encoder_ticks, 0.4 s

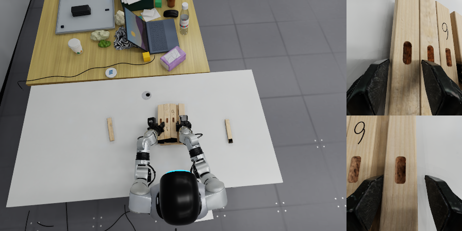R joints -35 5 6 22 28 53 -33, 404 -55 34, 70 -2 -71, -3 -100 -1, 47. L joints -31 5 2 17 -40 53 17, 398 73 44, 70 -29 -65, -1 -92 40, 38. Camera -15 14 1132, 39 -1 -92, -5 -100 -1
1649,2102,2112,2302,2361,2646,1670,47,1698,2107,2069,2246,1587,2651,2239,38

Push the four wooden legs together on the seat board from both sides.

1690,2072,2064,2234,2425,2668,1748,37,1699,2106,2067,2244,1586,2653,2238,37
